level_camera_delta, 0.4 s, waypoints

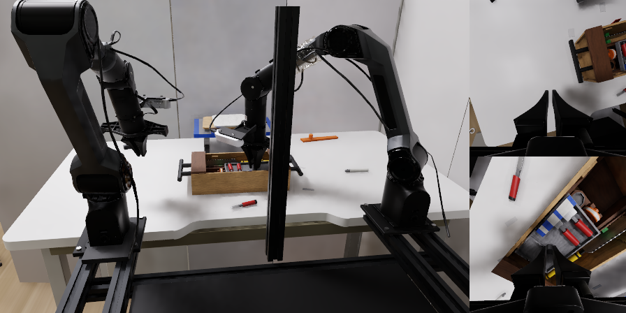R 56 415 889, 1 100 1, -77 0 63, 11. L -239 345 822, 5 94 34, 99 0 -14, 6. Camera 475, 0 40 92, 100 0 0

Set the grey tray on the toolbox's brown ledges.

R501503498500500501489 L499500500500500500499
